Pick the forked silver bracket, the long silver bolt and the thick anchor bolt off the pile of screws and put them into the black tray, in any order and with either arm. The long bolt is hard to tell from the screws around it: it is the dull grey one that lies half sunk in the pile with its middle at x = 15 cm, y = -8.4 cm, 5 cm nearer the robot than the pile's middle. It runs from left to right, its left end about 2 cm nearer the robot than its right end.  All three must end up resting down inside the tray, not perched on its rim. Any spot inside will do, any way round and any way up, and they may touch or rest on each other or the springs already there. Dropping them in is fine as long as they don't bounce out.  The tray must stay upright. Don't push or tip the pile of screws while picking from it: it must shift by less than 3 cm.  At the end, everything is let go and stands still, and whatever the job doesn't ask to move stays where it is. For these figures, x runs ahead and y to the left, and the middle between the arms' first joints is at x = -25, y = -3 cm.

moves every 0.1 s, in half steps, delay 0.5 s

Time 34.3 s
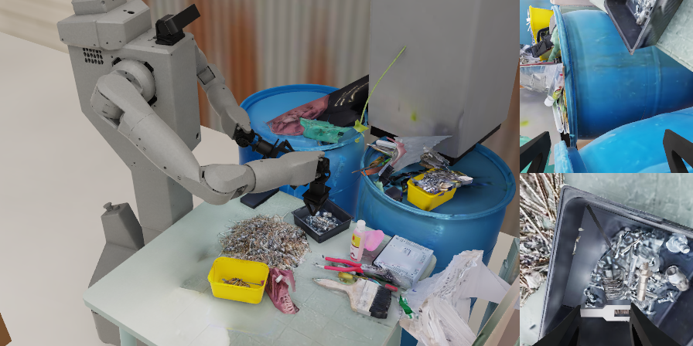C534 R555810640500600501557500582038e468737578 L534789690587537468465593513089e437748802

R511512513
R508512512
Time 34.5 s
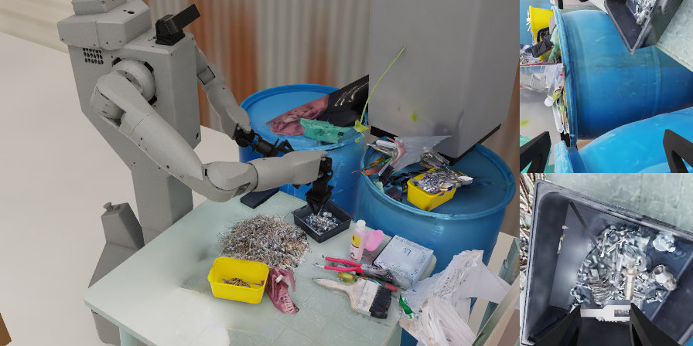C534 R558812641500600501558499582038e470737581 L534789690587537468465593513089e437748802

R508512512
R507510513
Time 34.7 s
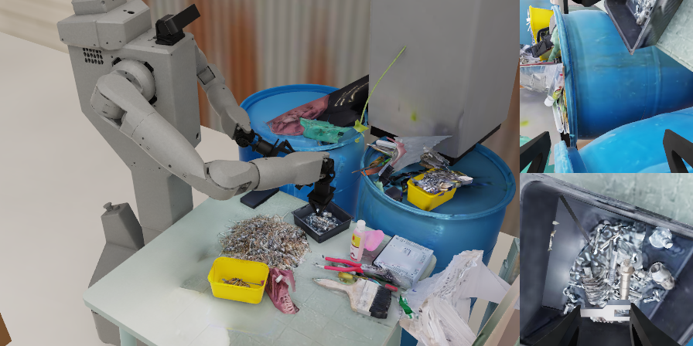C534 R560813642500600500558500582038e471737584 L534789690587537468465593513089e437748802

R503508509500498500514
R500508506500498500514
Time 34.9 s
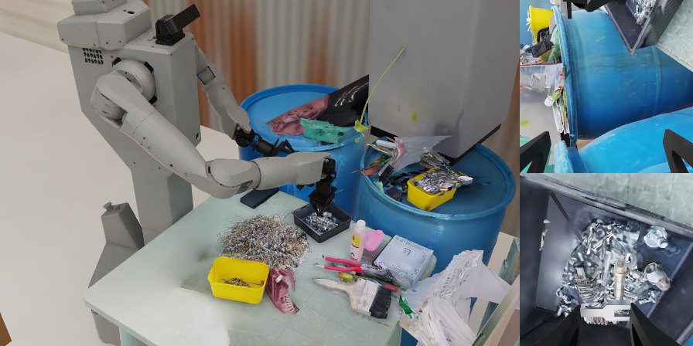C534 R561814643500600500558499582038e471737586 L534789690587537468465593513089e437748802

R499506504500498500510
R499504503
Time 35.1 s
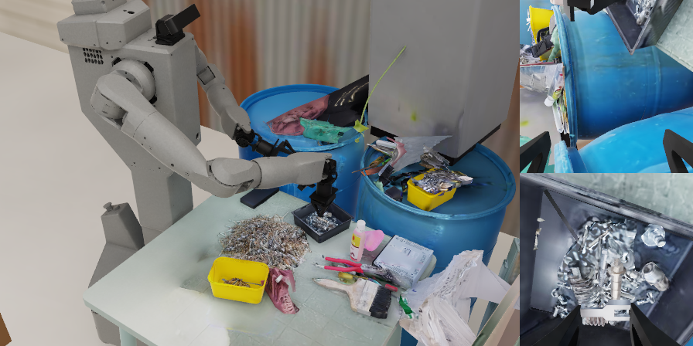C534 R562815643500600500558499581038e472737587 L534789690587537468465593513089e437748802

R499502504
R499502504
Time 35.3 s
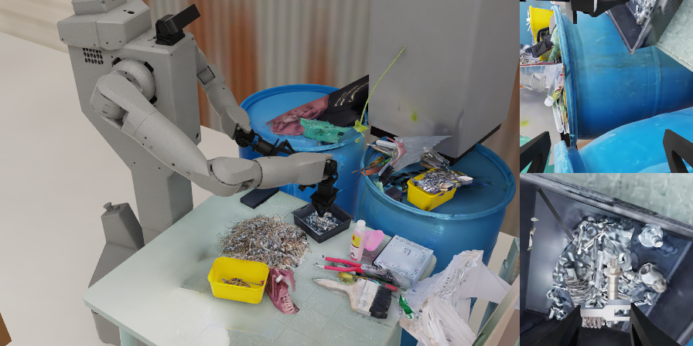C534 R563816644500600500558500582041e472737588 L534789690587537468465593513089e437748802

R499502504
R499502504
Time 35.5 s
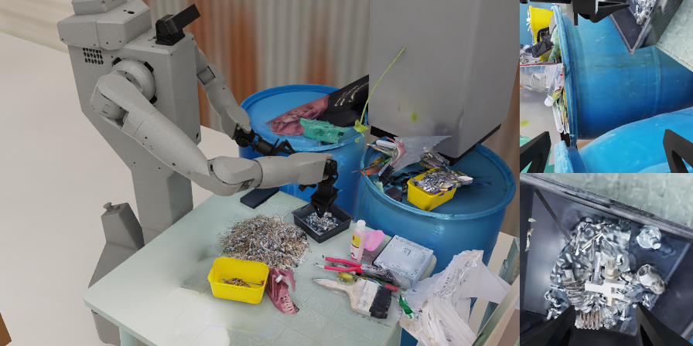C534 R563816644500600500558500582050e472737588 L534789690587537468465593513089e437748802

hold
hold
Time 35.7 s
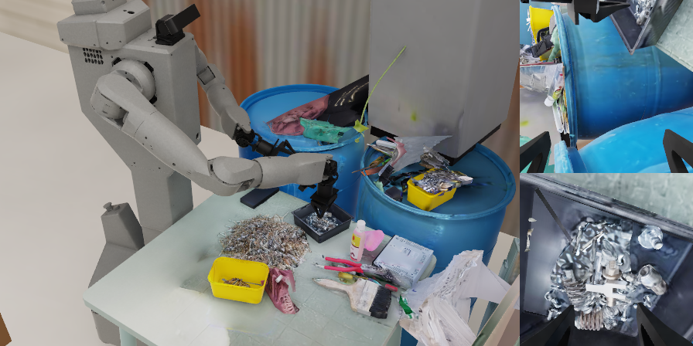C534 R563816644500600500557500582050e472737589 L534789690587537468465593513089e437748802

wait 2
R497458497
R494416494
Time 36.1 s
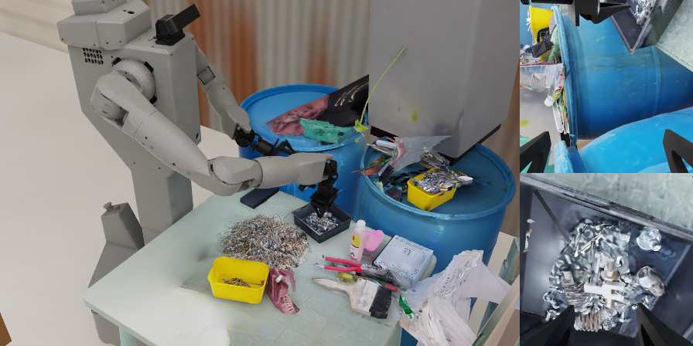C534 R562816644500600500557500582050e472737589 L534789690587537468465593513089e437748802

R483394483502500499525
R488386460501502497525
R474398444499504498530
R462410441497502499518
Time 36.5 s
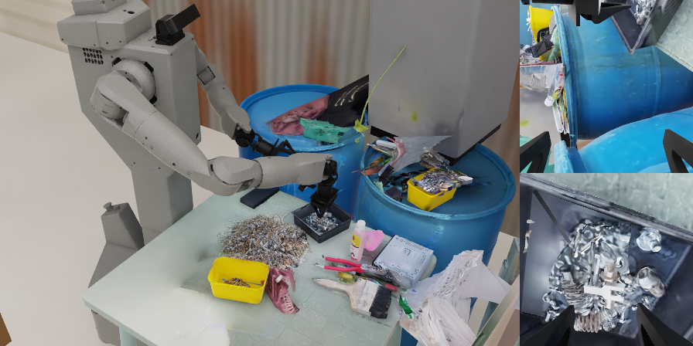C534 R560814645499600500556501583050e472737587 L534789690587537468465593513089e437748802

R475448460497502499510
R491480482e496482476
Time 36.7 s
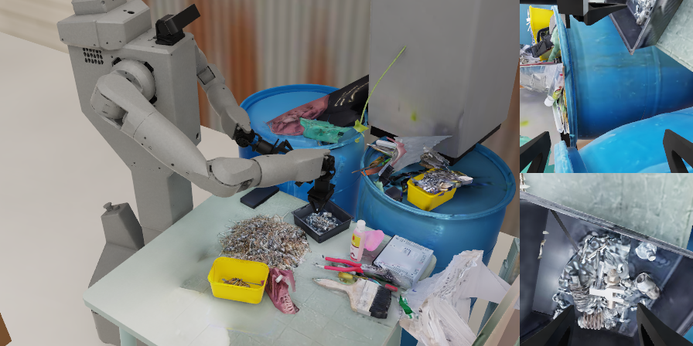C534 R559806646499600501556500583060e472735583 L534789690587537468465593513089e437748802

Re502490495
R501498504
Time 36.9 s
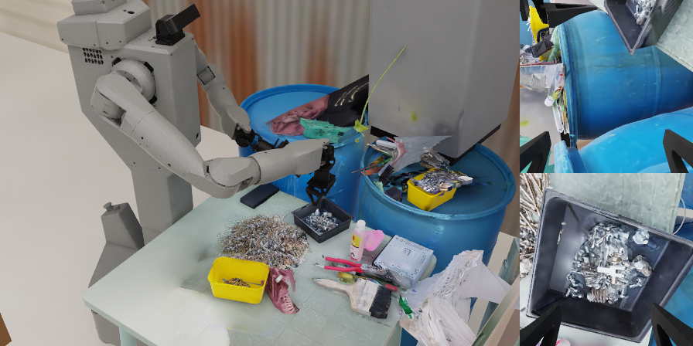C534 R557795642500600502556499583080e471732576 L534789690587537468465593513089e437748802

R501494502
R503494501
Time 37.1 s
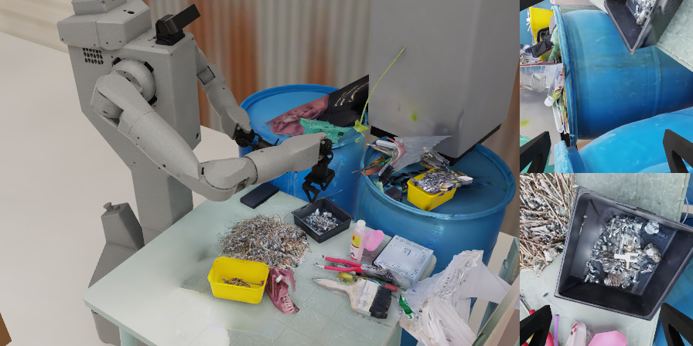C534 R554788636500600500557500582089e469730571 L534789690587537468465593513089e437748802

hold
hold
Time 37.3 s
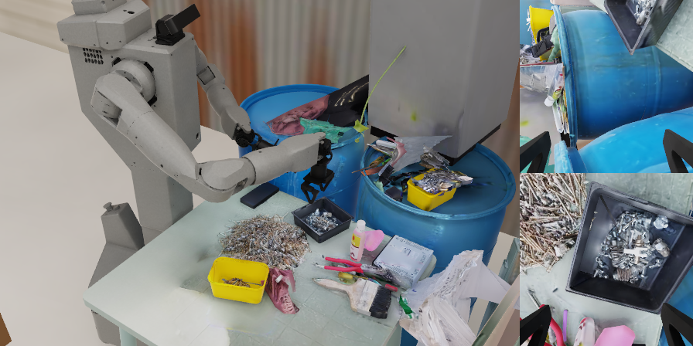C534 R553790635500600499557501582089e468729569 L534789690587537468465593513089e437748802

hold
hold
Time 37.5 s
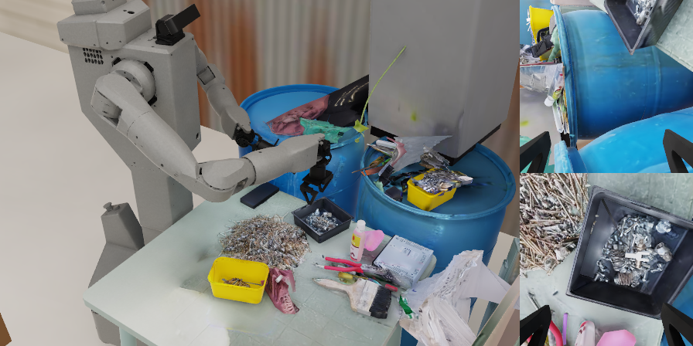C534 R554790636500600500557500582089e468729569 L534789690587537468465593513089e437748802

hold
hold
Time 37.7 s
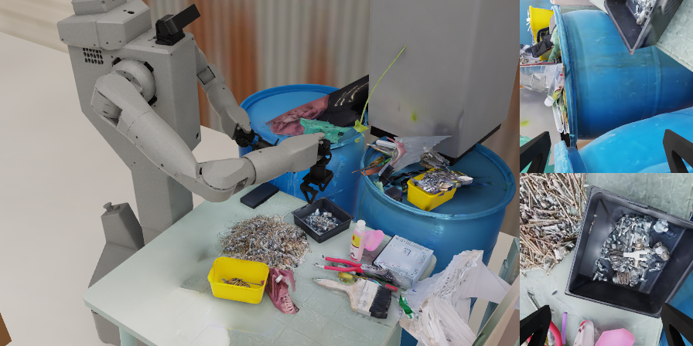C534 R554790636500600500557500582089e469729569 L534789690587537468465593513089e437748802

hold
hold
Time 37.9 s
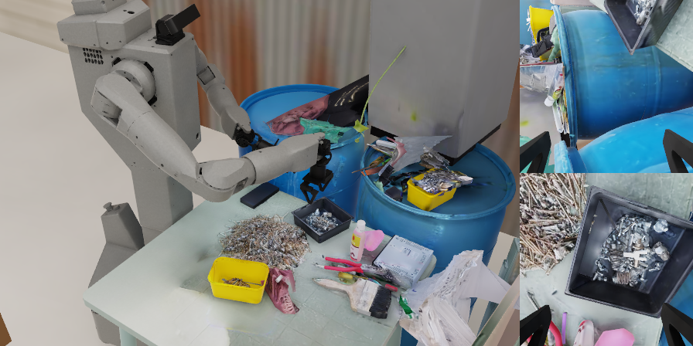C534 R554789636500600500557500582089e469728569 L534789690587537468465593513089e437748802

hold
hold
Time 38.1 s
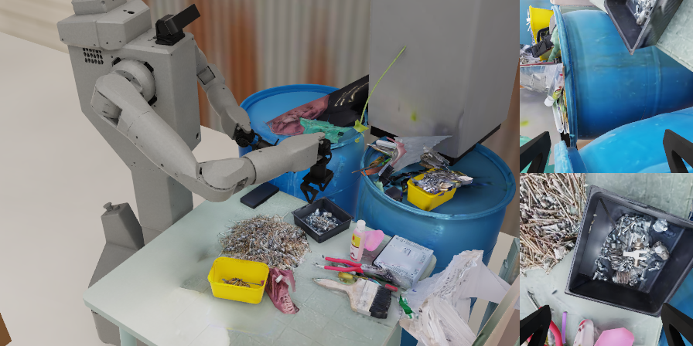C534 R554789636500600500557500582089e469728569 L534789690587537468465593513089e437748802

hold
hold
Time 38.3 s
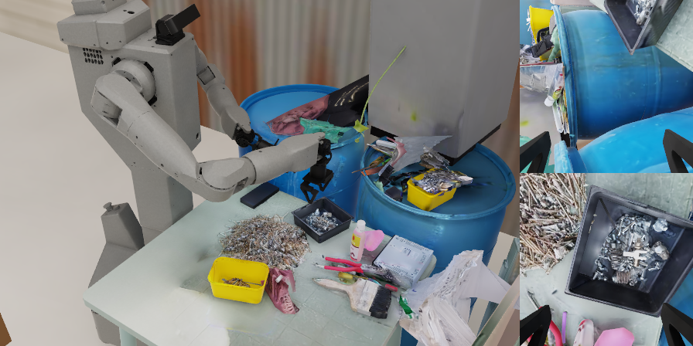C534 R554789636500600500557500582089e469728569 L534789690587537468465593513089e437748802

hold
hold
